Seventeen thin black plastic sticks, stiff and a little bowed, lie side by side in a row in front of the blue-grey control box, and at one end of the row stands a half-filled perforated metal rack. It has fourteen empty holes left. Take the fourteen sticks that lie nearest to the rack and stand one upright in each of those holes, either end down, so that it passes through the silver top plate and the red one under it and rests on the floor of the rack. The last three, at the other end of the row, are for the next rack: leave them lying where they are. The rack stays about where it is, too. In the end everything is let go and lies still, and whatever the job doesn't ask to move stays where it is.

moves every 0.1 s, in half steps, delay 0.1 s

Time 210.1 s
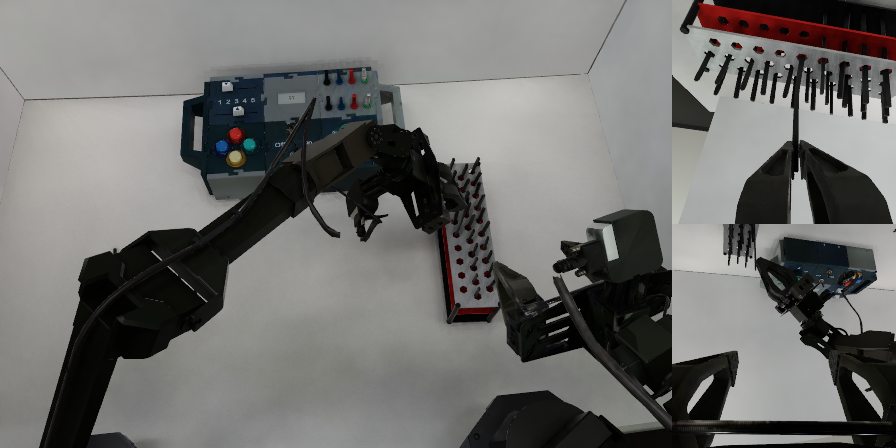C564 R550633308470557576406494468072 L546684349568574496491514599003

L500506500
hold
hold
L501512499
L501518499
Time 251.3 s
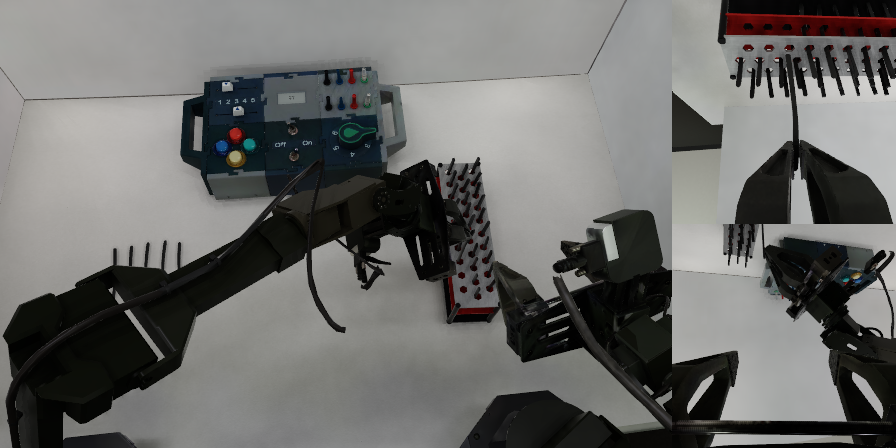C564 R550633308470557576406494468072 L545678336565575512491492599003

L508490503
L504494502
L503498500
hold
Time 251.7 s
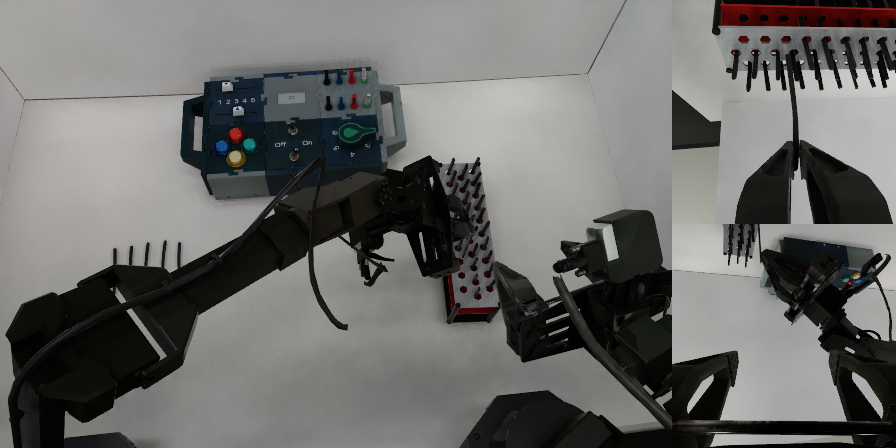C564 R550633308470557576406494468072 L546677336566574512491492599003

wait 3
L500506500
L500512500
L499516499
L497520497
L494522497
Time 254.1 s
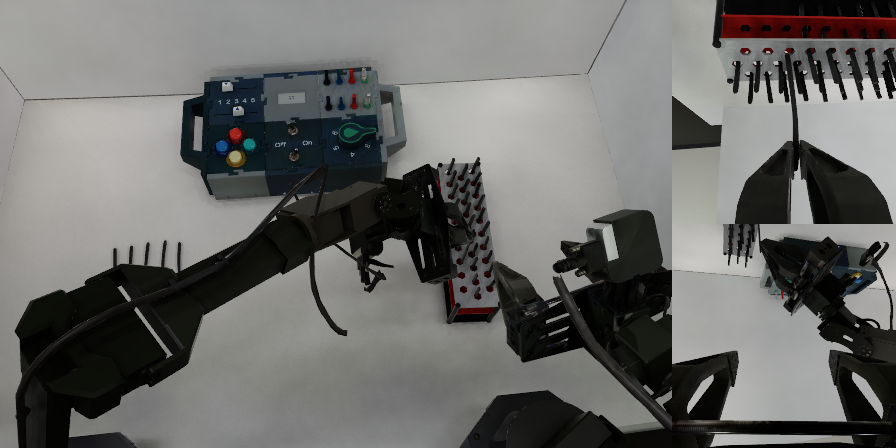C564 R550633308470557576406494468072 L546682336566574512491492599003

L501514501
L500510500
L500506500
L499504501
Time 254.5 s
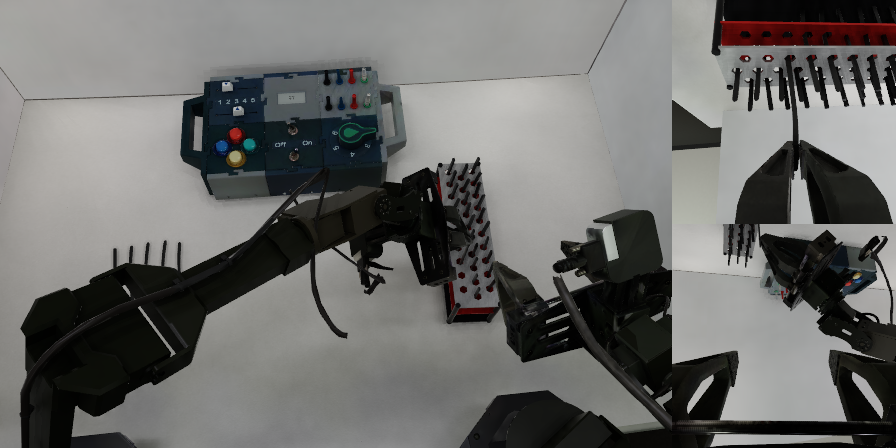C564 R550633308470557576406494468072 L546684336566574512491492599003

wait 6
L500508503
L500516503
L500524503
L499528501
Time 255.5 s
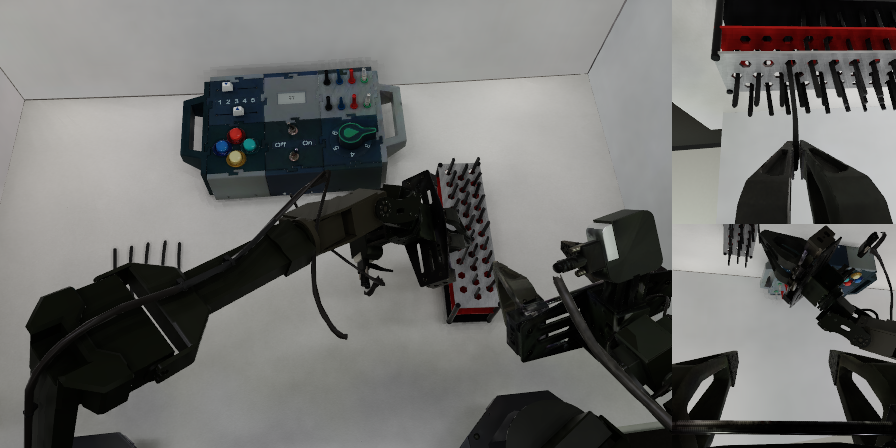C564 R550633308470557576406494468072 L547687336566574512491492599003

L499530501
L499530501
L497534503
L499536501
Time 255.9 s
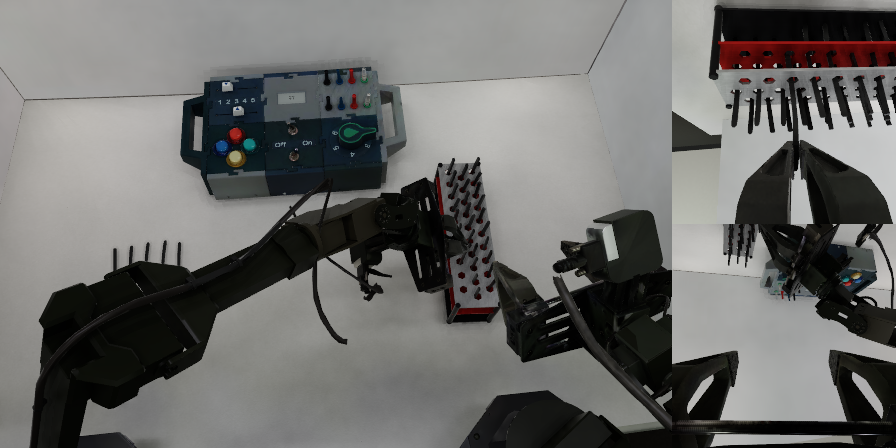C564 R550633308470557576406494468072 L546692336566574512491492599003

L499526501
L499522501
L500520503
L500520500
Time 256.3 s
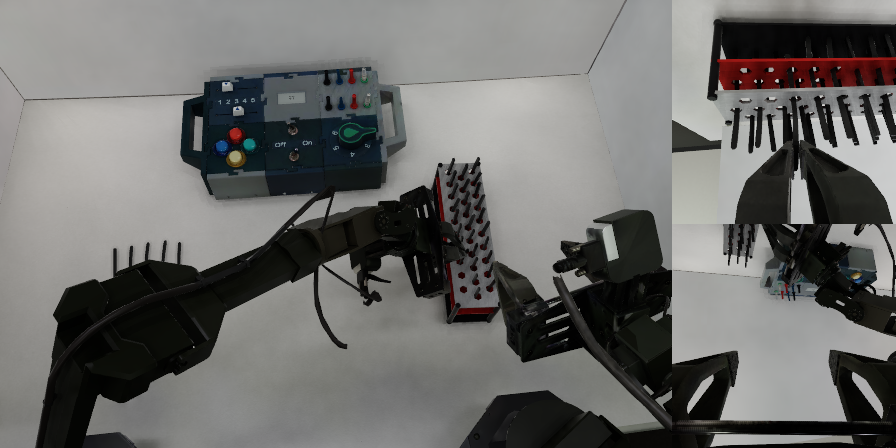C564 R550633308470557576406494468072 L547697336566574512491492599003

L498518504
L499510501
L499512501
L499512501
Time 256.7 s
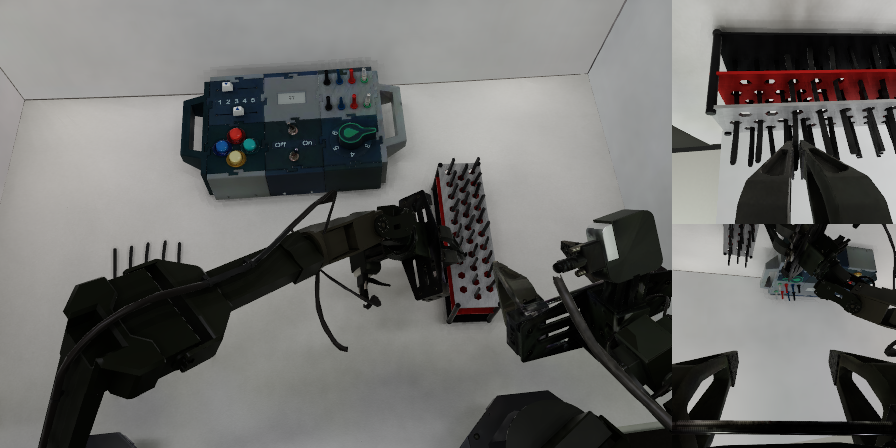C564 R550633308470557576406494468072 L547699336566574512491492599003

L499514501
L497510503
hold
hold
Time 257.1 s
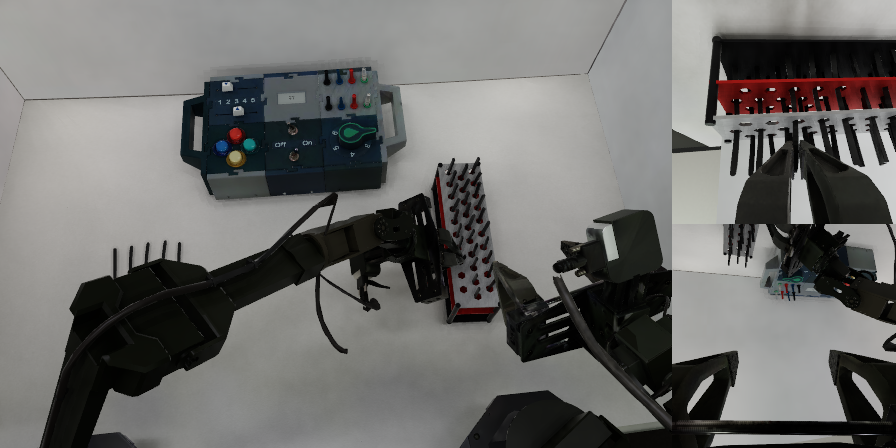C564 R550633308470557576406494468072 L547701336566574512491493599003

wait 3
L500498503501500501514
L499496501501500501507
L501498501
L503496500
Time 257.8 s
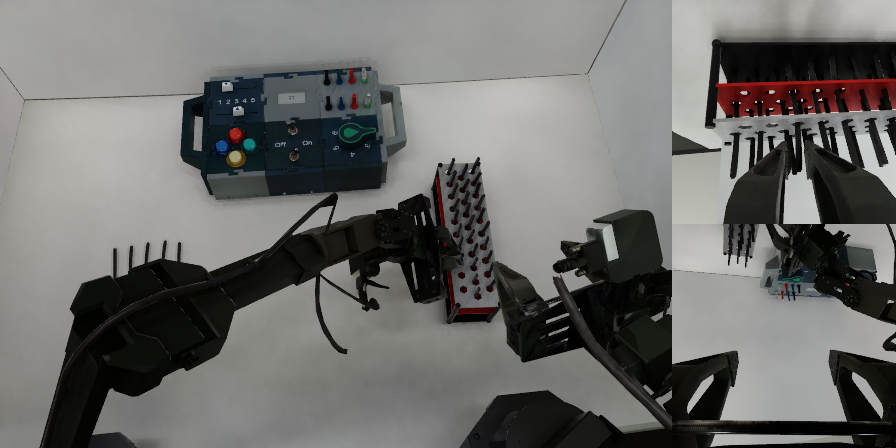C564 R550633308470557576406494468072 L546702336566575512491492599009

L493490498501500499505
L483482500503500500505
L456482495511506506500
L432482490520510512500
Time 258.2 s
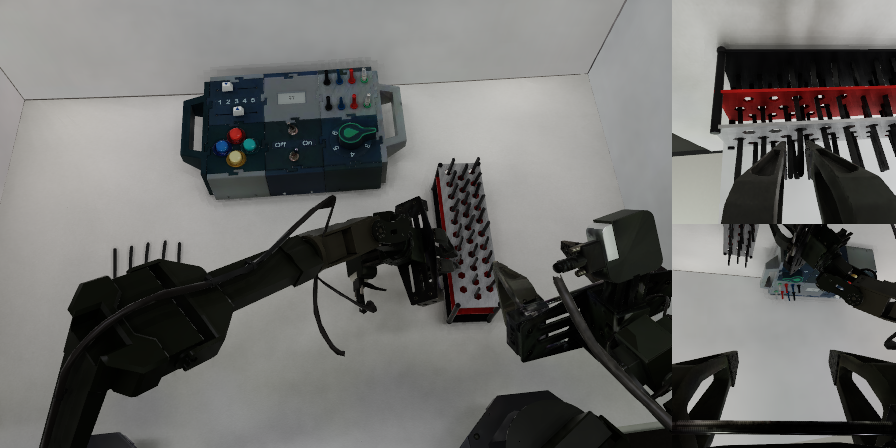C564 R550633308470557576406494468072 L543702334564576512493491599013

L446482496517508509500
L445496492518510510500
L437508486522514515500
L435510487522514515500
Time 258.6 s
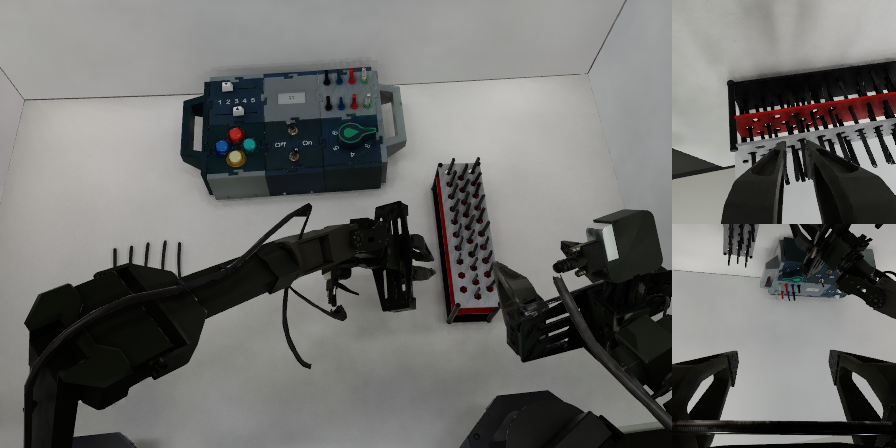C564 R550633308470557576406494468072 L533703332559579516501480598013

L430510487522512515500
L424514487524512516500
L424514484524514516500
L420516485522514518500
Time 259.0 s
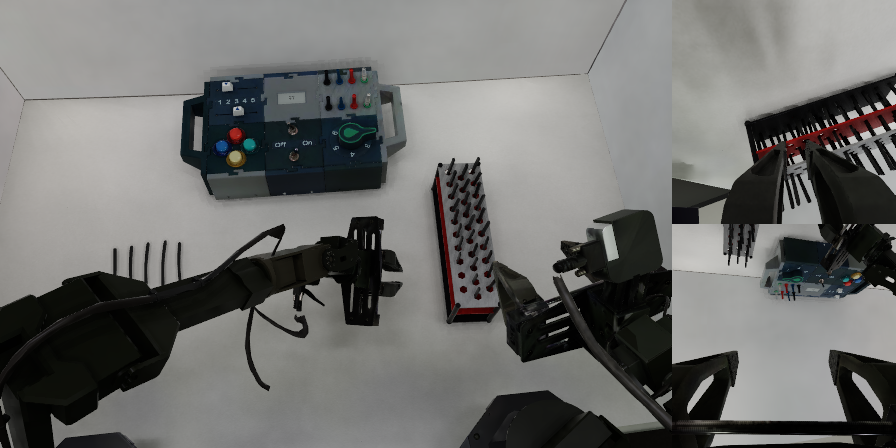C564 R550633308470557576406494468072 L520707329553582522512467594013

L418514487522512518500
L420516485521512519500
L418516487522514520500
L417518485523516522500
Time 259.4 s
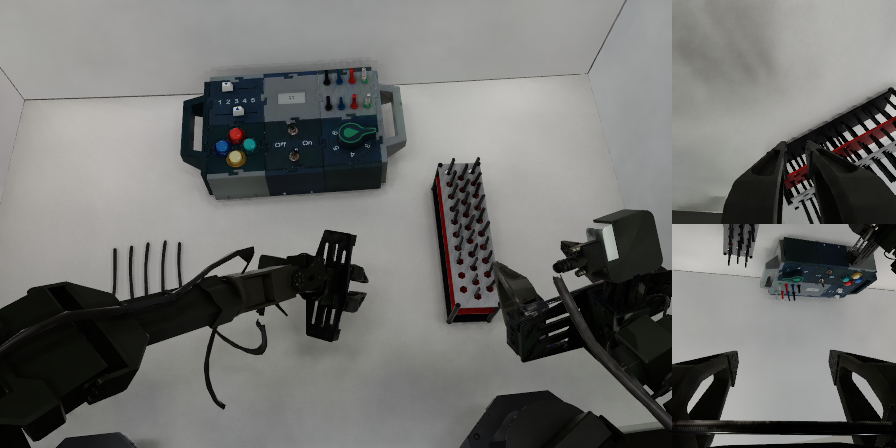C564 R550633308470557576406494468072 L507710326546585528524458588013

L424516490521512519500
L424516490519514520500
L420516488521516525500
L430514490518512522500
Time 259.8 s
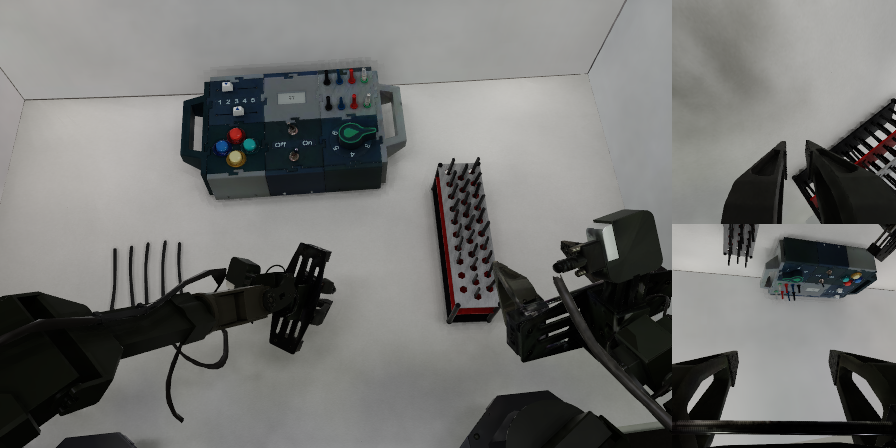C564 R550633308470557576406494468072 L494713324538586535537452579013

L427514490519514523500
L420516491521516527500
L431512494516514523500
L428512494518512525500
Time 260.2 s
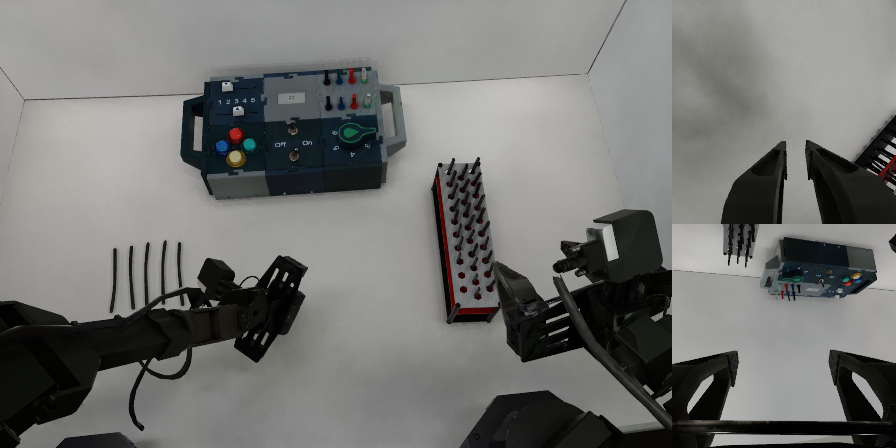C564 R550633308470557576406494468072 L482715323530586542551449569013

L420512494519514529500
L435510496516510523500
L431510497515512524500
L424508498519516532500
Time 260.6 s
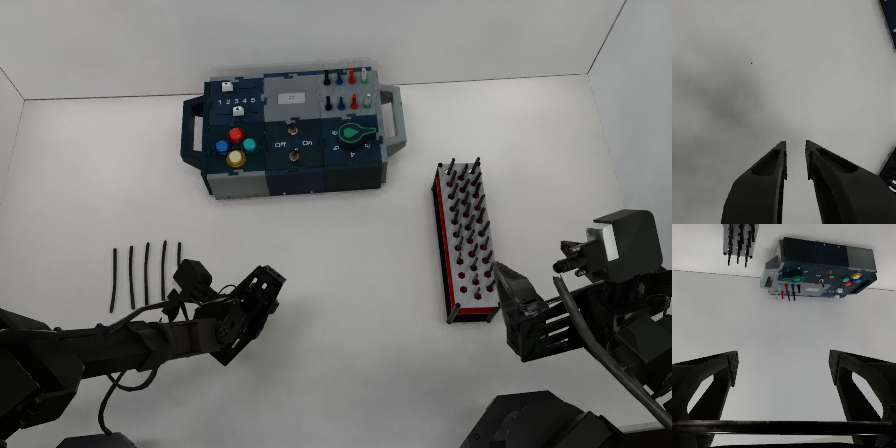C564 R550633308470557576406494468072 L471716323522585549562449560013

L412506501522518537500
L411504502523518539500
L415502503520518539500
L418500506519518540500
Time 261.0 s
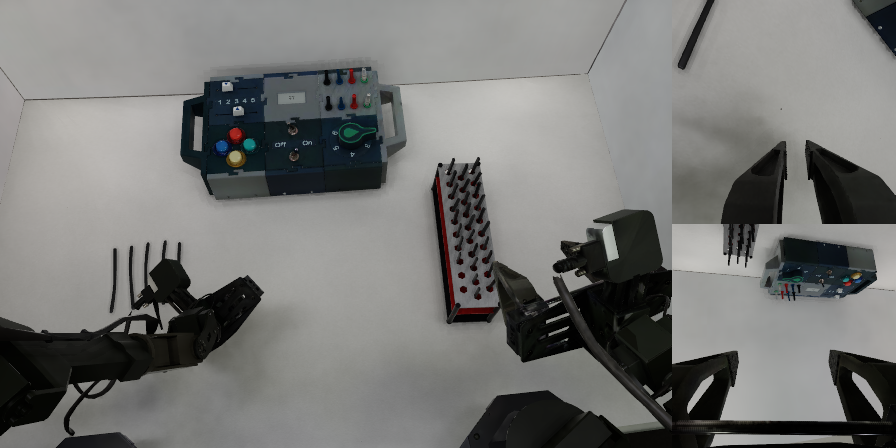C564 R550633308470557576406494468072 L457716324510580559579458545013

L422502508517516541500
L423506509516516543500
L426514507513516546500
L433520503510514546500
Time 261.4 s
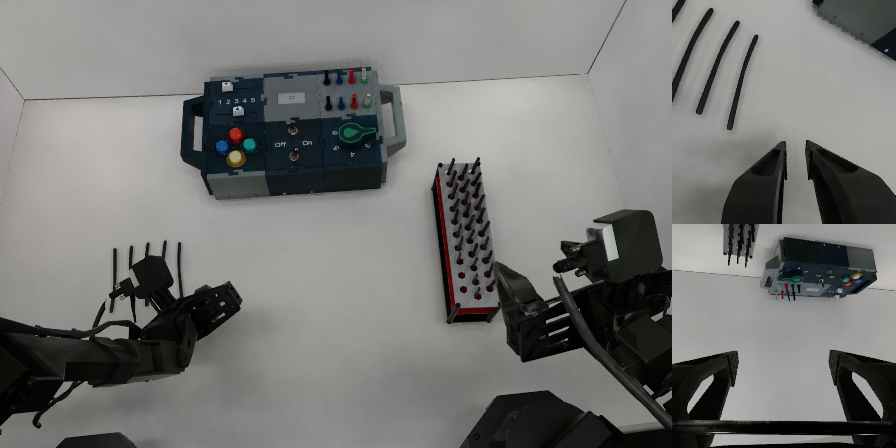C564 R550633308470557576406494468072 L445715327497574567591474533013

L452516499505510531500
L460520499504508527500
L463526499501508527500
L465528498501508527500
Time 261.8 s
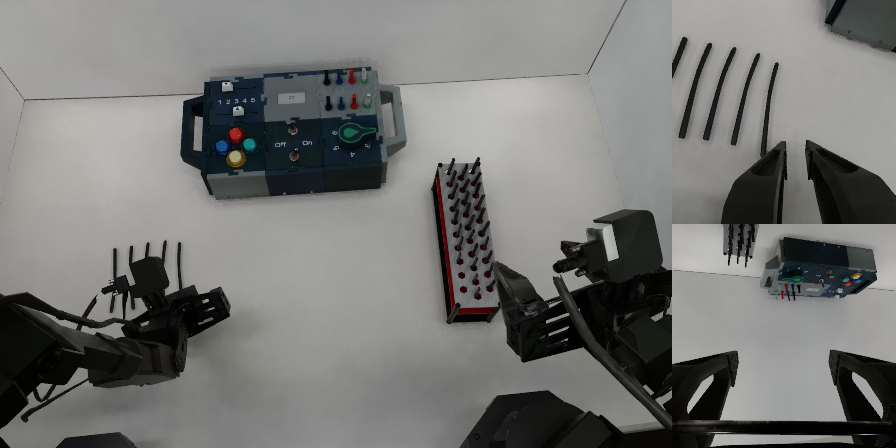C564 R550633308470557576406494468072 L439717329489569571596488527013

L470524498499508523500
L482516498500506514500
L486516497498504510500
L490520498498502507500
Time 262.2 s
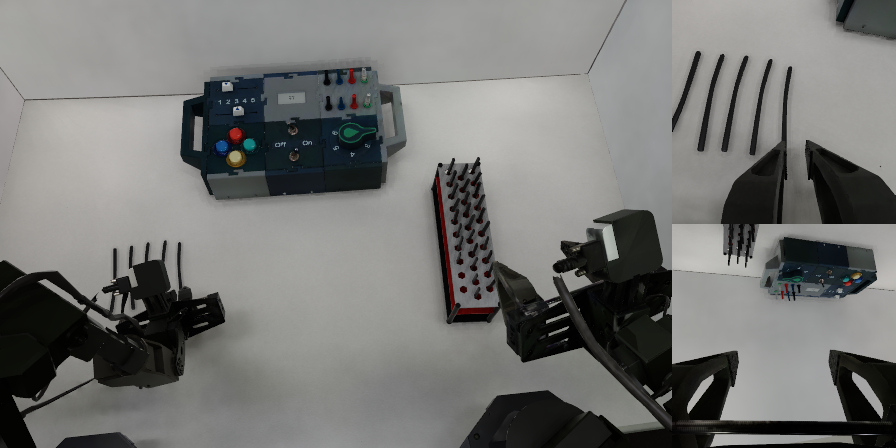C564 R550633308470557576406494468072 L436720329485568572597496524013

L490522501500502508500
L491524503498502507500
L493522504500502506500
L494516503
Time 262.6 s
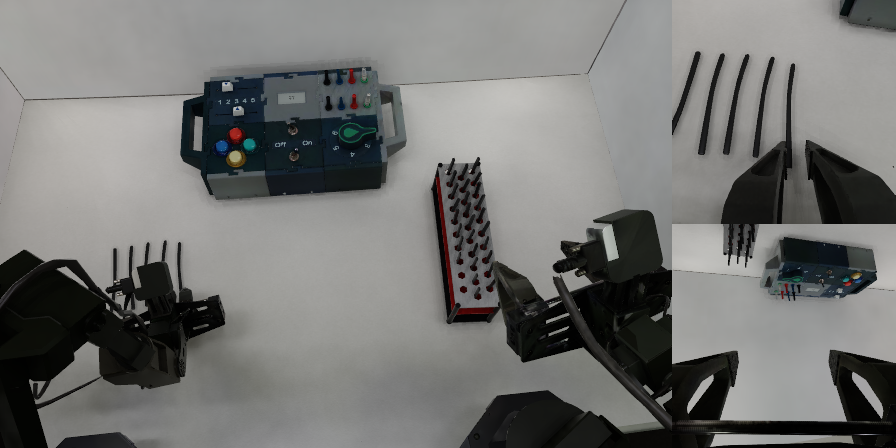C564 R550633308470557576406494468072 L435722330484567572597499522013

L496510498
L494508497
L496508496
L496508496
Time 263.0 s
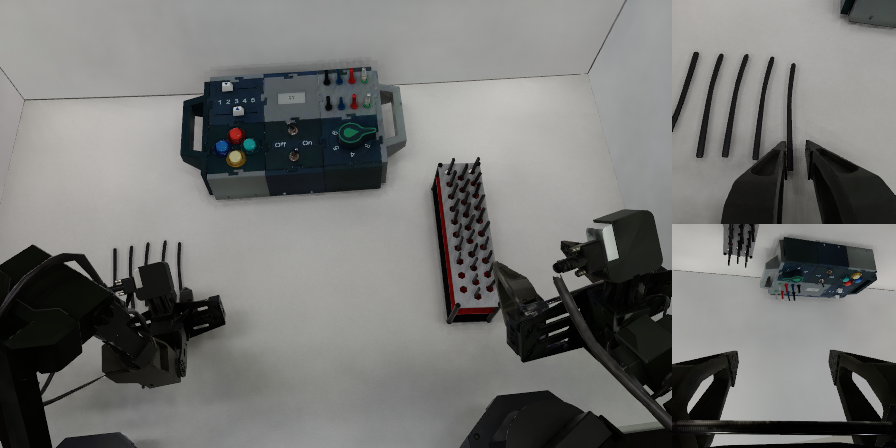C564 R550633308470557576406494468072 L435723330484567573598500522013

L496506496
L496504498
L497504500
L499502499
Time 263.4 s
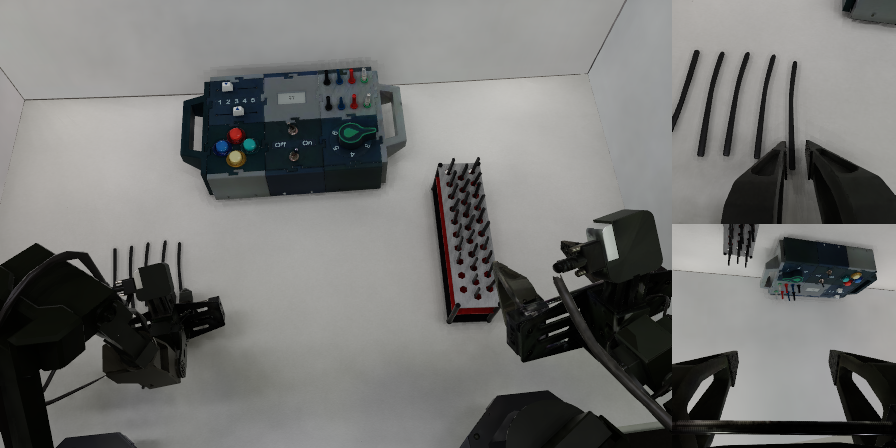C564 R550633308470557576406494468072 L434724330483567572598500522013

hold
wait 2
L501506499
L503512497
L504516499
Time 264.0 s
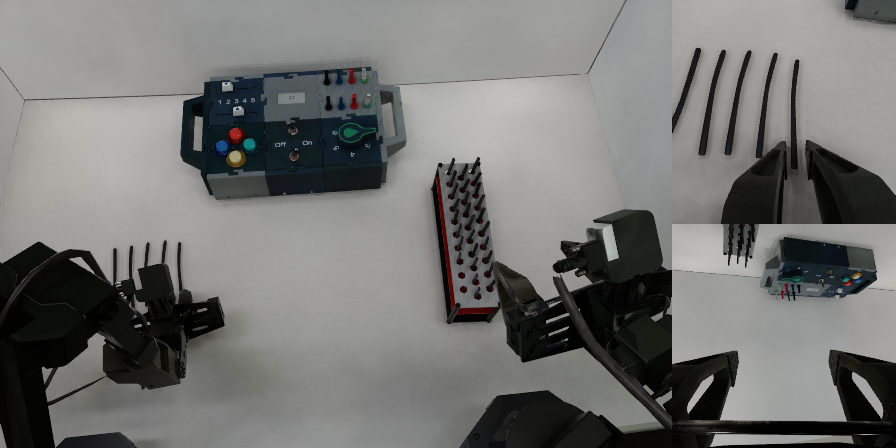C564 R550633308470557576406494468072 L434725329483567572597500523013

L506516500
L504516502
L506512500
L506506500
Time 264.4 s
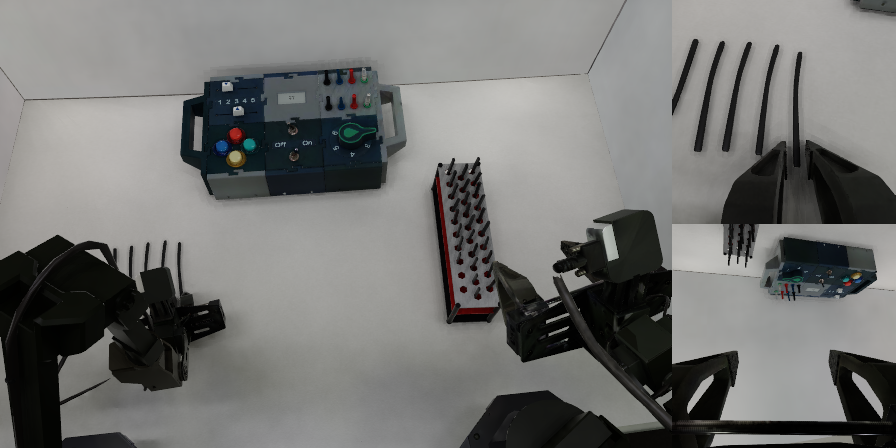C564 R550633308470557576406494468072 L434727330483567573597500523013

L504506499
L503504497
L503506497
L504506496
L503504497
L503504497
L503504497
L503504497
L503504497
L503504497
L503504497
L503504497
L503504497497502500486
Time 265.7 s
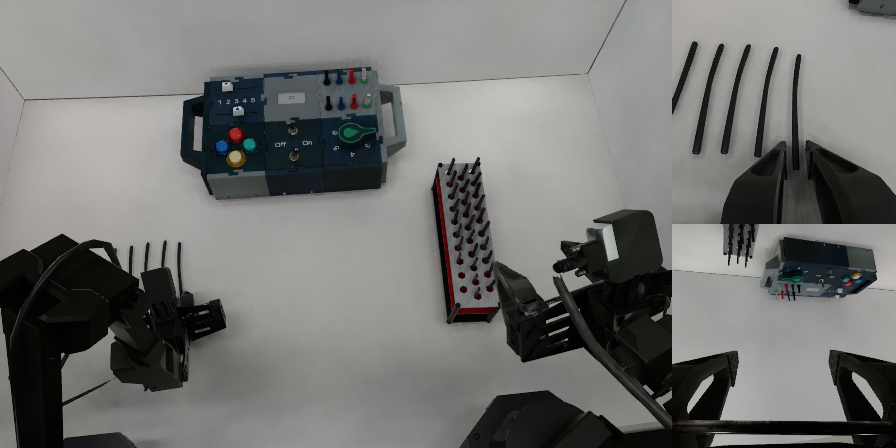C564 R550633308470557576406494468072 L434727330483566573597500523013

L503504497497502500486
L504504499
L503504497
L504504499
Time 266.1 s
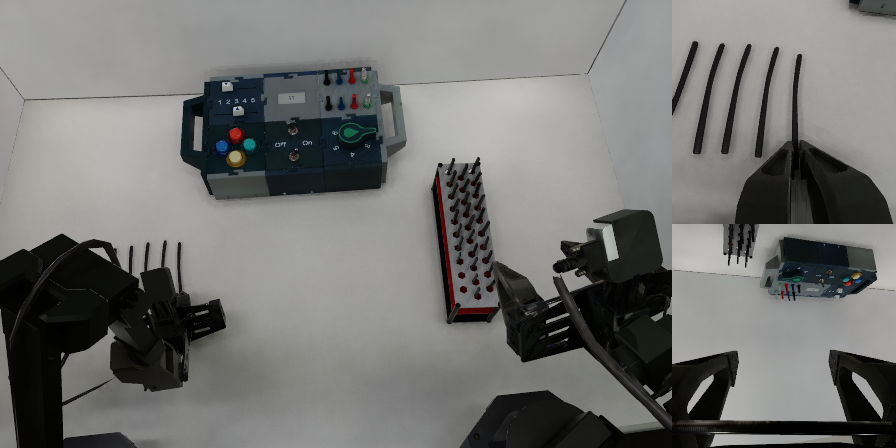C564 R550633308470557576406494468072 L434727330483566573597500523003

L504506496
L504498496
L503490497
L504480496
L501470499
L501476499
L499484496
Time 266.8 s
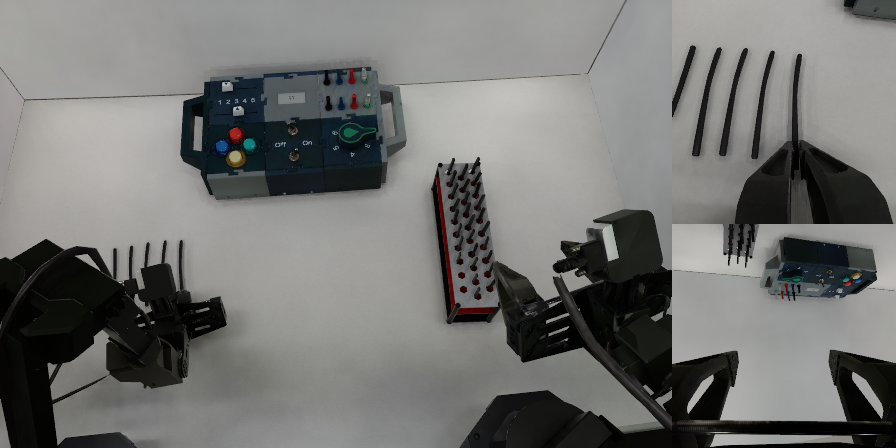C564 R550633308470557576406494468072 L435724330484567572597500522003

L499492496
L499494496
L500494497
L499494496
L499494496
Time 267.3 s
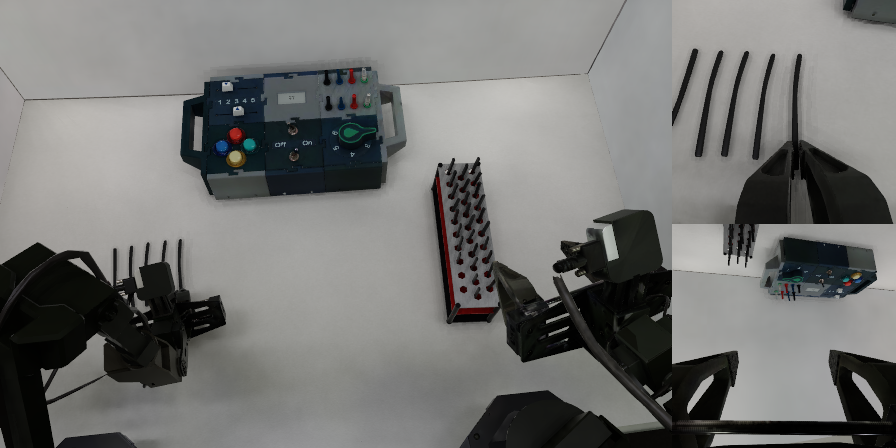C564 R550633308470557576406494468072 L434724330483567572597500522003

hold
hold
hold
hold
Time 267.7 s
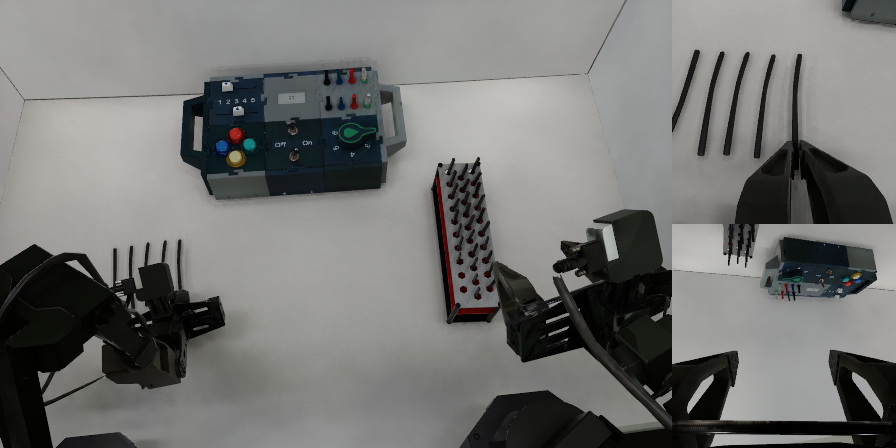C564 R550633308470557576406494468072 L434723329484567572598500522003

L501486501500498497498
L507470504500498494498
L522458506496494479498
L535452508495490466498
L544456508493488457498
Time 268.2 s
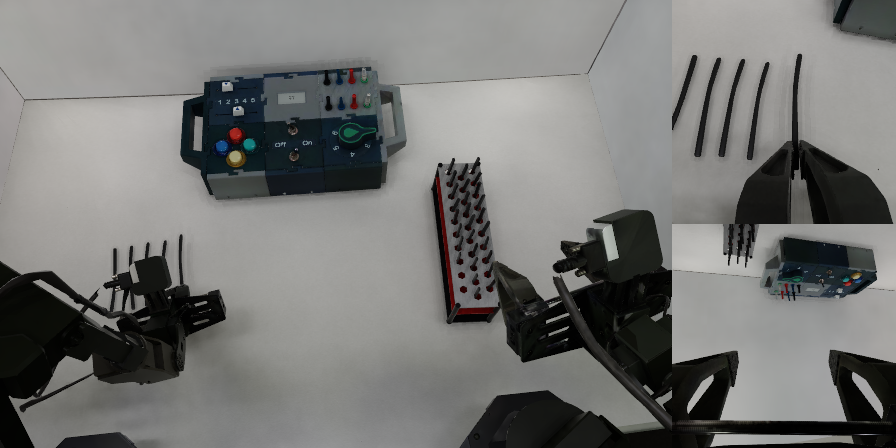C564 R550633308470557576406494468072 L438717330489570571597491524003

L545462510491488456498
L548470513488488456498
L553472518487488457498
L557478520483488459498
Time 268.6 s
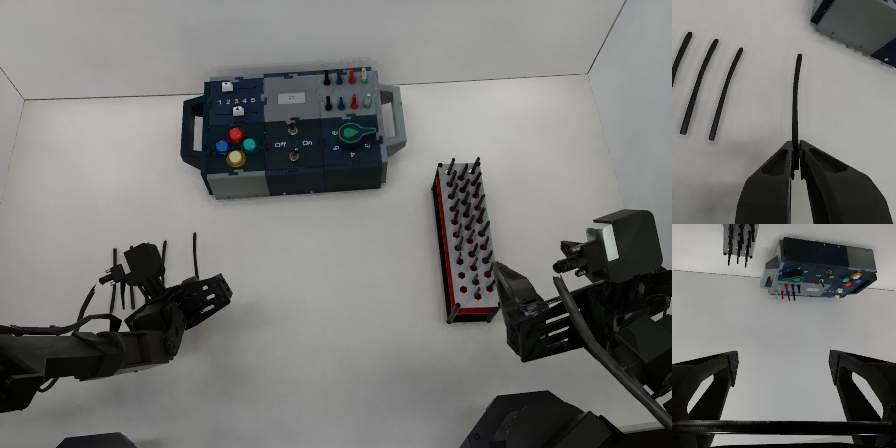C564 R550633308470557576406494468072 L446711330503576565589468533003

L562480521481488460498
L566478523481488460498
L567476522480488461498
L570474522478486463498
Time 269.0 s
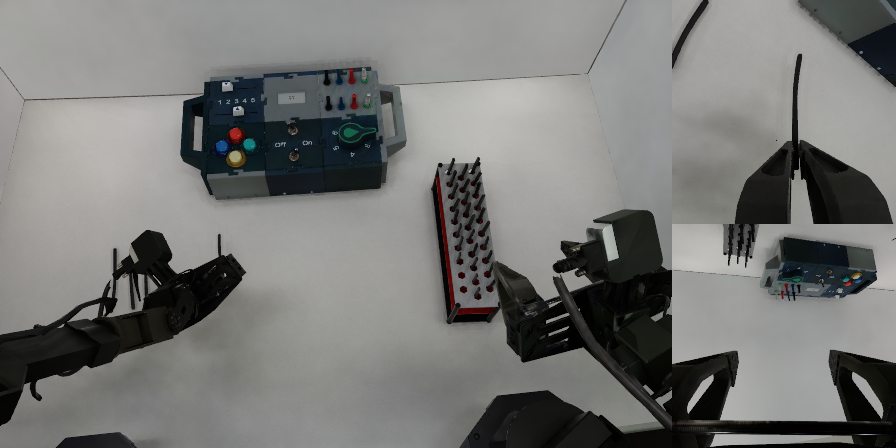C564 R550633308470557576406494468072 L457709331518582555576453545003

L573470522477486464498
L579466519475484465498
L584464519475484465498
L589466515475486471498
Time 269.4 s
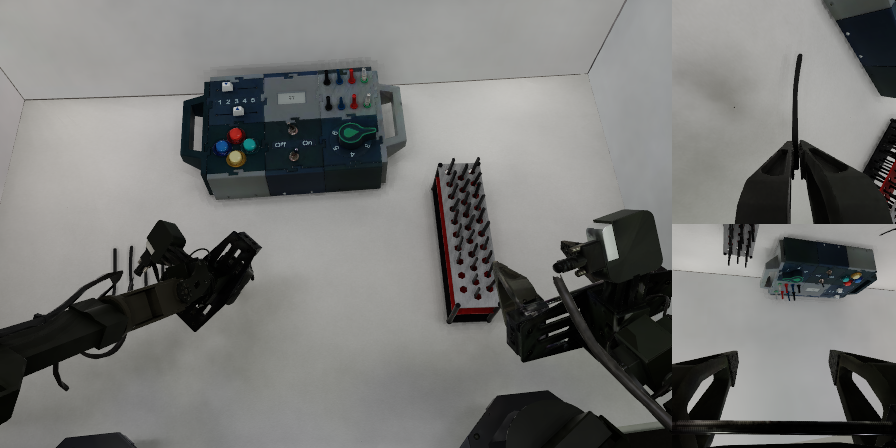C564 R550633308470557576406494468072 L469704332530584544558447561003

L590470514474488475498
L563482512482494484498
L563482512481492485498
L573480510475486482498
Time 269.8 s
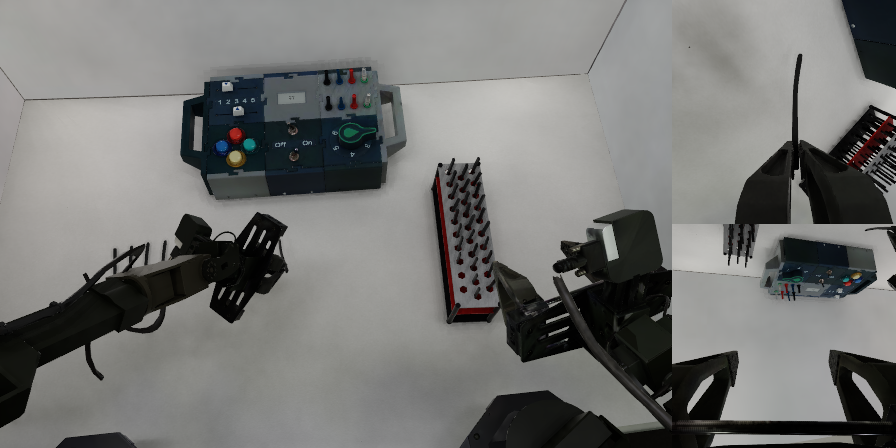C564 R550633308470557576406494468072 L481700333538586535547449573003

L565480510481490485498
L569478509481490485498
L573474510478486485498
L572476509479488487498
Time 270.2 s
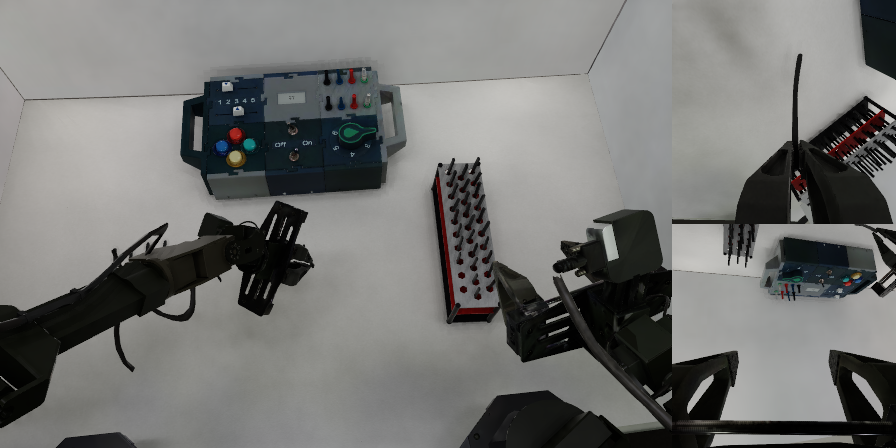C564 R550633308470557576406494468072 L492697333543586526535457583003

L573474505479490487498
L578468509478486485498
L575470506479486487498
L576466505479486487498
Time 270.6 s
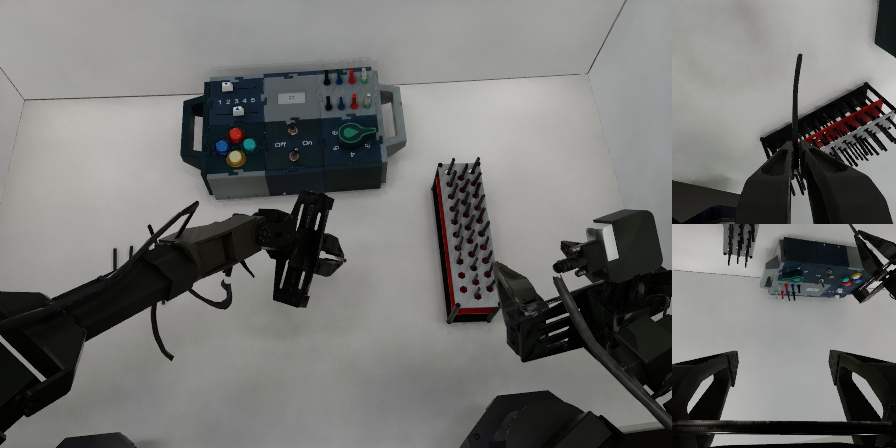C564 R550633308470557576406494468072 L504693332548586518525467591003

L579466502479488487498
L581464503479488487498
L582462502478488488498
L583458501476486487498
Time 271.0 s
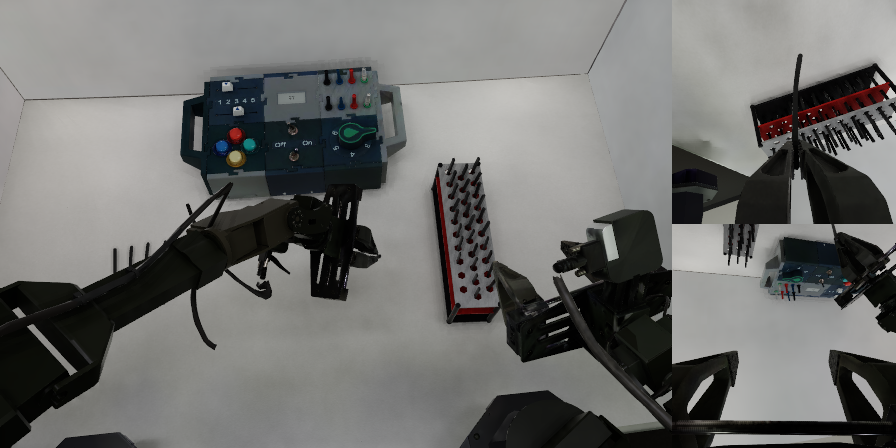C564 R550633308470557576406494468072 L517688331553584511515478596003

L579460502476486487498
L581458503476484487498
L580460506475482485498
L573460508479484487498
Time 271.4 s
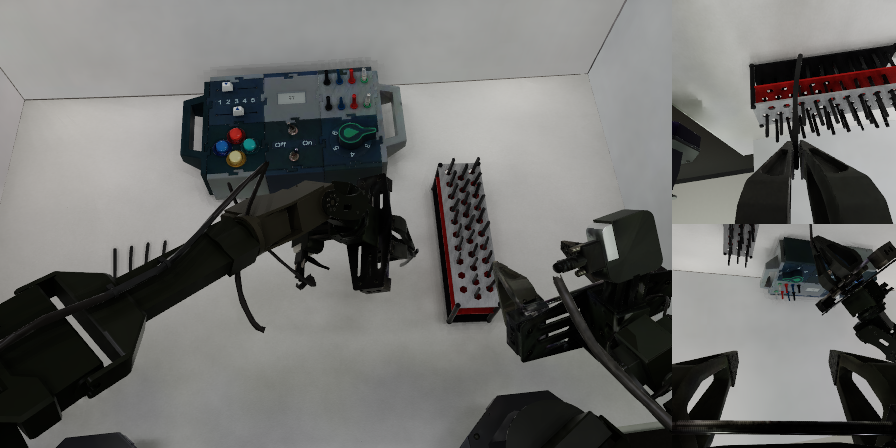C564 R550633308470557576406494468072 L529682331558582504504493600003

L565464507482486487498
L555470508485488487498
L548472510486490488498
L539476509489492491498
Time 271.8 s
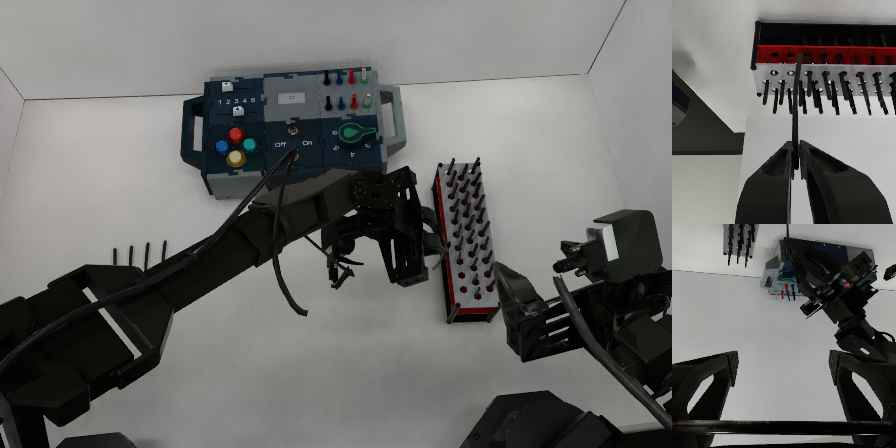C564 R550633308470557576406494468072 L538679331562578500496503600003

L535478508490492493498
L531480506493492493498
L522482506496496493498
L521486505496498493498
